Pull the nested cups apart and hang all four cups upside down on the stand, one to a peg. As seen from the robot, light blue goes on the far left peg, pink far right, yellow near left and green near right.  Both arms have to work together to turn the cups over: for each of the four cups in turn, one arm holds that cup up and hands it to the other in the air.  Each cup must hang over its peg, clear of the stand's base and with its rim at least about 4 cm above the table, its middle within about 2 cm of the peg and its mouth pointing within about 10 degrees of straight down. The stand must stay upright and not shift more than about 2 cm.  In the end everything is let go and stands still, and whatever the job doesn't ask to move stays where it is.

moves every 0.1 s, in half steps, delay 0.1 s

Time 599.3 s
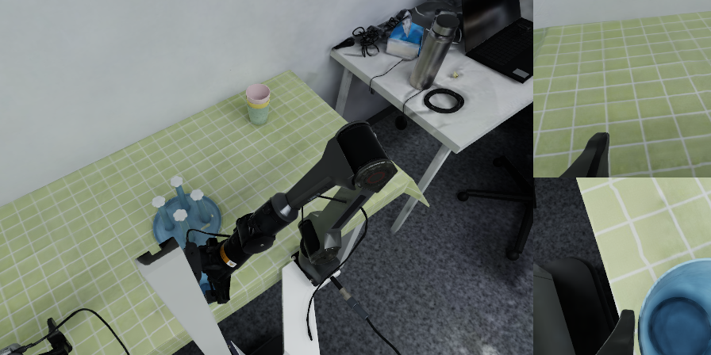C555 R459701314446583485473501596075 L379685284449537578585506552101

R500500500500500500490
R500500500500500500490
R500478500 L503496502501500496500
R502456501 L508492506502502490500
R500430507489510502490 L515486513504504481500
R495410514478518504490 L519476518506504475500
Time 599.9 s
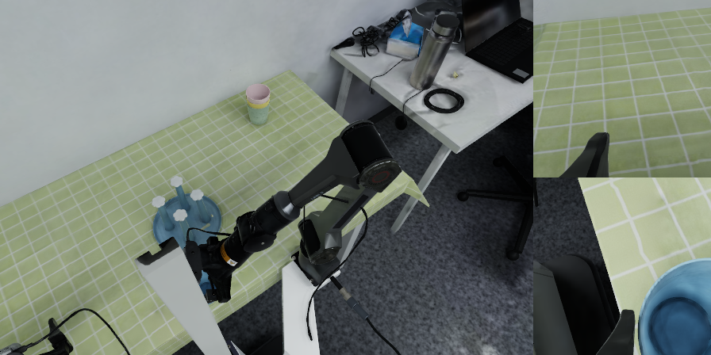C555 R459699315447583485474501596075 L380685284451539578586505552101

R494428513479516505490 L516476516508504479500
R494438513474520506490 L519472521508504474500
R493442517468524507490 L524468524509504467500
R491440523463528508490 L530462531508506461500
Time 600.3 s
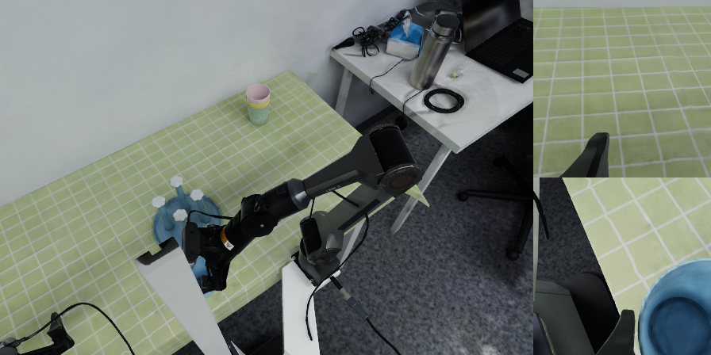C555 R459689317444580481485513598075 L383683287458543580586493550101

R489440522460530508490 L532460535509506460500
R489444519459528510490 L534460536507506459500
R489448519460528511490 L534460539507506459500
R489450519460528511490 L536458540507506459500
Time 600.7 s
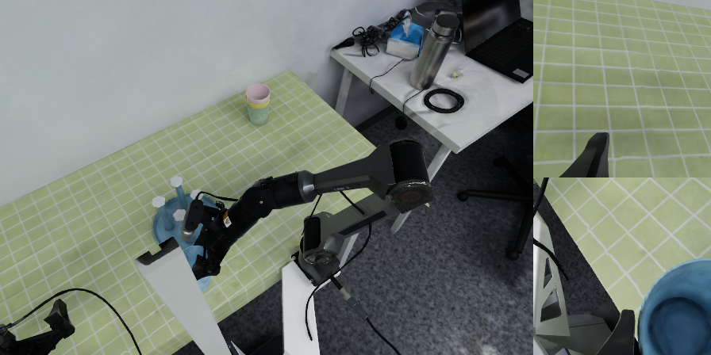C555 R457683322437574475502533594075 L388677292470549582584473547101

R492452519459528510490 L534458541505506457500
R492454519460528508490 L536458543505506457500
R493456517460528508490 L535458544505506457500
R493458517459528510490 L537458545505506457500
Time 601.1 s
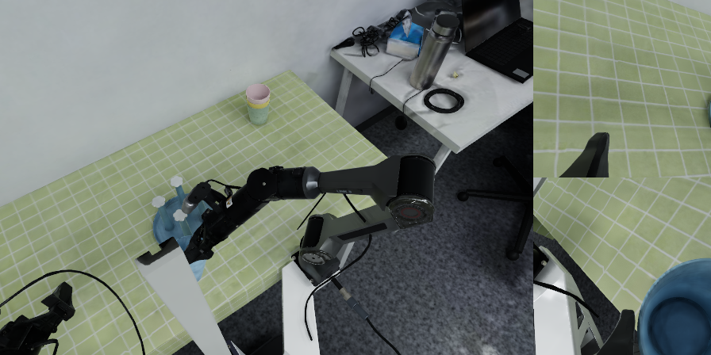C555 R456677326430566473518553583075 L393672298485553584578454543101

R495458518459528510490 L535456547504506456500
R496460517459528510490 L537456548503506458500
R497462515459528510490 L539456549503506458500
R496462517457528509490 L539456552503506458500
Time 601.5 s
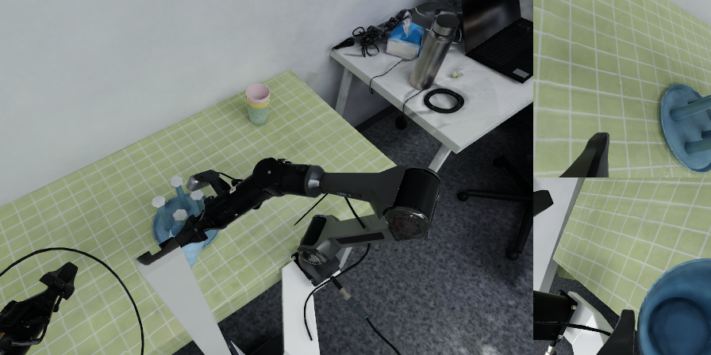C555 R454672331422557474529570566075 L398666305500554584567438540101

R494462515457528509490 L539456552501506457500
R494460515457528509490 L538456554501508457500
R494460515457528509490 L540456555501508457500
R496460517457528509490 L540456555500508458500
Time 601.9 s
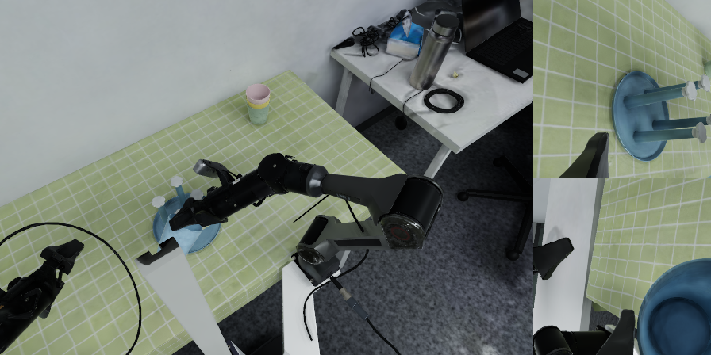C555 R453668336416549478537583543075 L404660313514553584552424539101

R496460517456528511490 L541454556500508458500
R496460517456528511490 L541454556500508458500
R496460517456528511490 L541456556500508458500
R496460517457528509490 L542458559498510457500
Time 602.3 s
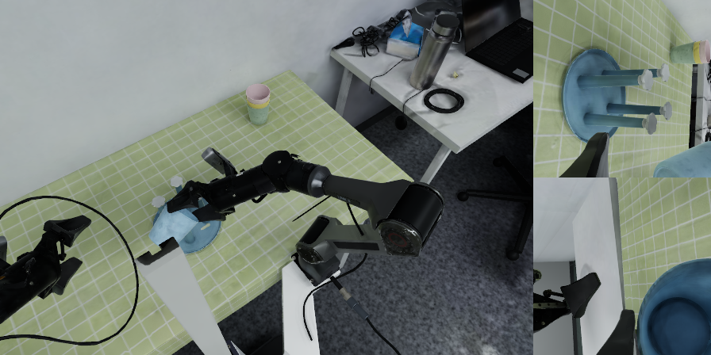C555 R452663340410541484539591516075 L410655322529550582536415539101

R495460518459530510490 L542458559498510457500
R494460523459532510490 L545458561498510457500
R492458526460532511490 L547458562498510457500
R493456524460530511490 L548462561499508460500
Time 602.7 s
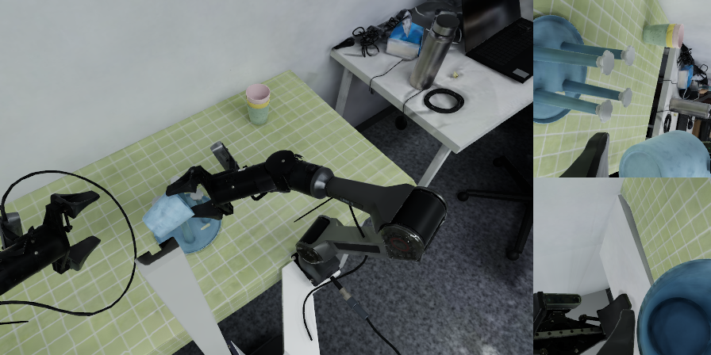C555 R451660345407536492537592488075 L416650332542544579518410540101

R492454521460530511490 L549466559499508463500
R491450523462530512490 L546472552499506470500
R491448523461530514490 L543476547498506474500
R493448524461530514490 L536480540499504480500
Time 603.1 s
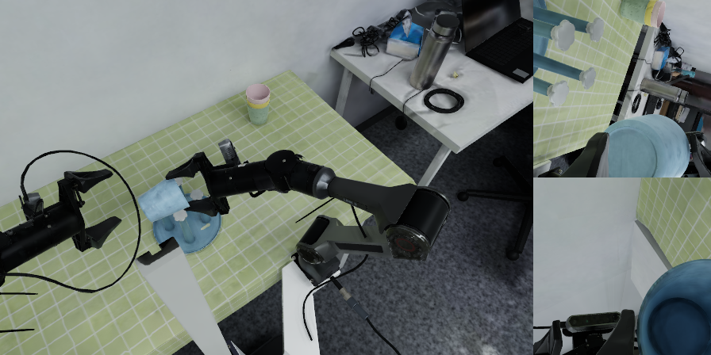C555 R450657349406533502530587462075 L423647341553537576503409542101

R494448523462530512490 L531484536500502486500
R495452518468526511490 L527488531502500490500
R494458515473522510490 L523490526503500492500
R495468507485512507490 L519492521
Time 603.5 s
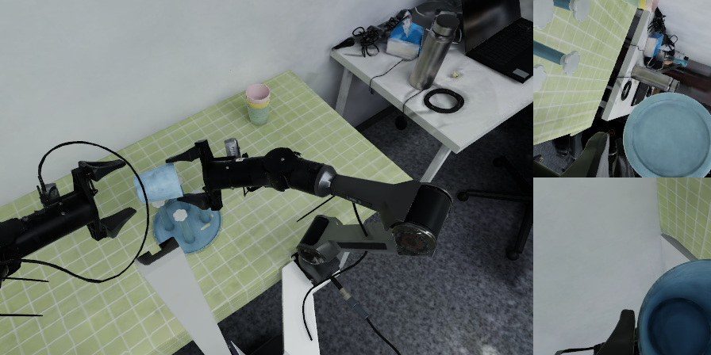C555 R449652353406531512518578440075 L428647345557534574497410543101

R497472500494504508490 L518492520
R500476497501498506490 L517492517
R499478494504498505490 L515492518
R499478492501496506490 L513492516
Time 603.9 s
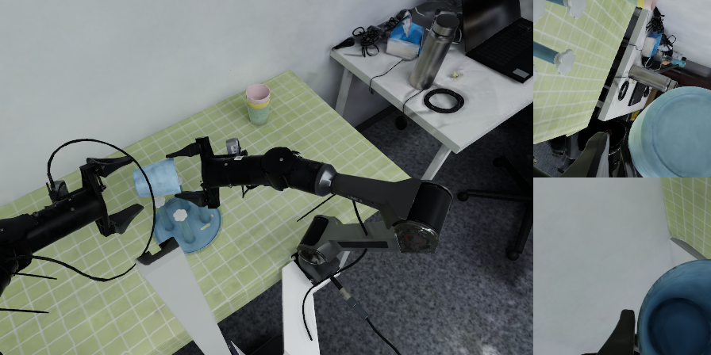C555 R449651354406531515514575435075 L431647348558534575496410544101

R499478494501498506490 L514492515
R499480494 L514490515
R499486494 L514492515
R500494497 L511490512
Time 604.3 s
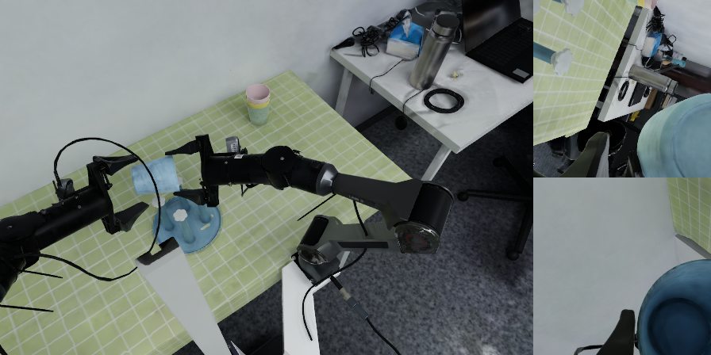C555 R448649355405529515512575435075 L433648349557534575496410543101

L506490509
L503488507
L503488507
L503488507
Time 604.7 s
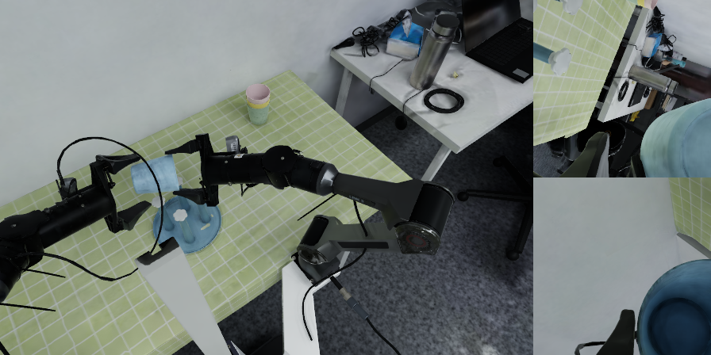C555 R448648354405528515512575436075 L434648350557534575496410543101

L503488507
L501492506
L500496503
hold
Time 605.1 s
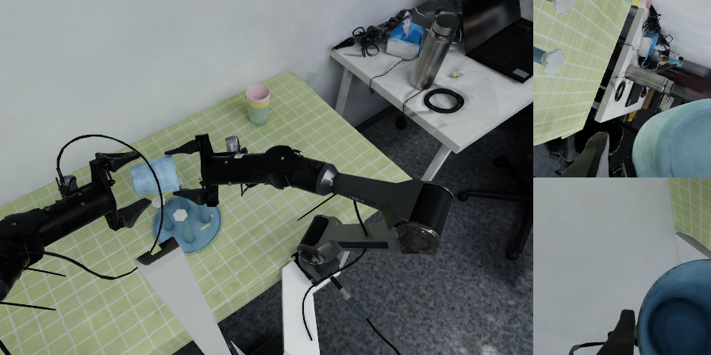C555 R448648354405528515512575436075 L434647350557532575496409542101

hold
hold
L500500500500500500460
L500500500500500500460
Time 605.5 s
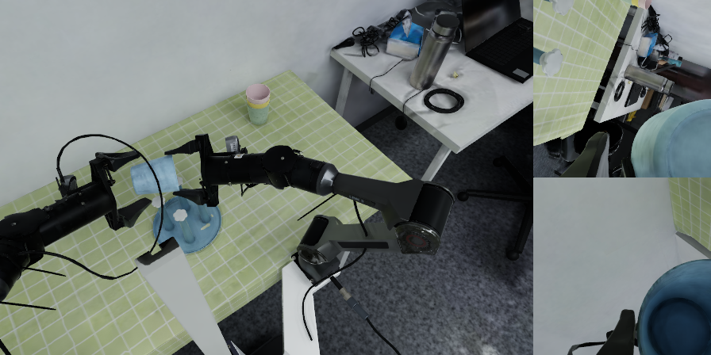C555 R448648354405528515513576436075 L434647351557532575496409542094

L500500500500500500461
L500500500500500500480
L500498500500500500488
L500498500500500500489
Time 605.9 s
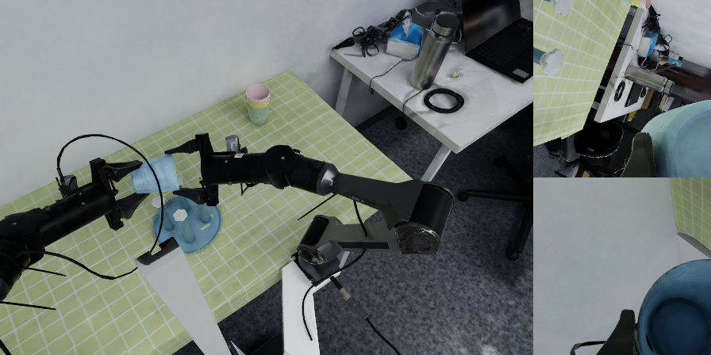C555 R448648354405528515512576436075 L434647351557532575496409542060

L500498500500500500489
R501502498500500500526
R501502498500500500526
R501502498500500500517
hold
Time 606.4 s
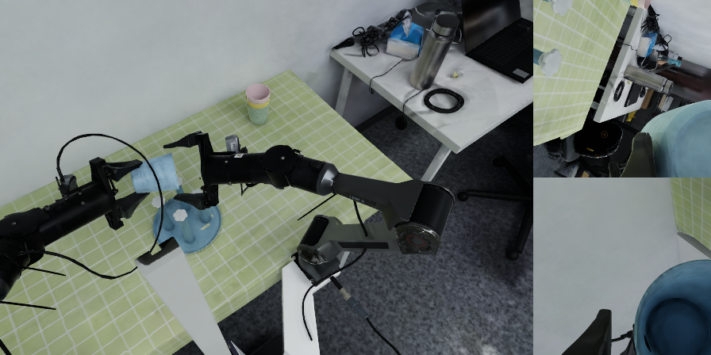C555 R448648354405528515512576436098 L434647351557532575496409542060

hold
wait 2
R522502503 L501502498501502506490
R543498505 L501504498500504510490
R558502526505498489500 L501504498501506516490
